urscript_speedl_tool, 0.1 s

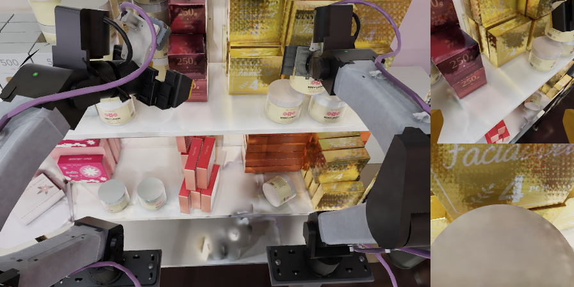R 226 413 621, 14 52 85, 99 1 -17, 90. L -91 351 491, 56 43 71, 79 -1 -61, 92. Camera 567, 0 75 67, 100 0 0

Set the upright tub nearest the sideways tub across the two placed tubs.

speedl(in_tool([-0.039, 0.005, 0.010, -0.02, -0.11, -0.02]), a=5) # right
rq_move(53) # right
speedl(in_tool([0.000, 0.000, 0.000, 0.00, 0.00, 0.00]), a=5) # left
rq_move(0) # left
